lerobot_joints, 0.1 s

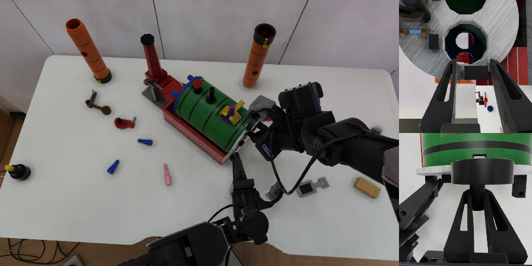R joints 22 121 -73 14 16 -24, 391 -123 136, 33 43 -84, 78 -63 -2, 15. L joints -67 167 -85 -83 75 89, 349 -78 75, 99 14 1, 1 -1 -100, 36. Camera 146 11 729, 39 1 -92, 4 -100 0
{"right_j1.pos": 22.1, "right_j2.pos": 121.5, "right_j3.pos": -73.0, "right_j4.pos": 14.4, "right_j5.pos": 16.4, "right_j6.pos": -24.2, "right_grip.pos": 15, "left_j1.pos": -66.7, "left_j2.pos": 166.8, "left_j3.pos": -84.8, "left_j4.pos": -82.8, "left_j5.pos": 74.8, "left_j6.pos": 89.2, "left_grip.pos": 37}

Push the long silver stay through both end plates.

{"right_j1.pos": 22.1, "right_j2.pos": 121.5, "right_j3.pos": -73.2, "right_j4.pos": 14.6, "right_j5.pos": 16.4, "right_j6.pos": -24.2, "right_grip.pos": 0, "left_j1.pos": -67.0, "left_j2.pos": 166.7, "left_j3.pos": -84.5, "left_j4.pos": -82.9, "left_j5.pos": 74.9, "left_j6.pos": 89.3, "left_grip.pos": 38}
